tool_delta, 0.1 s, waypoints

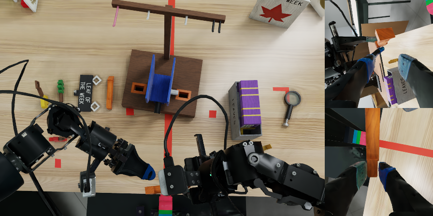R 46 667 -15, -42 89 -19, -16 13 98, 14. L -26 651 9, 80 34 -49, -29 94 19, 31. Camera 822, 0 98 22, 100 0 0

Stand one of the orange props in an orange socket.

R501500499499500500486 L506494501495509517499
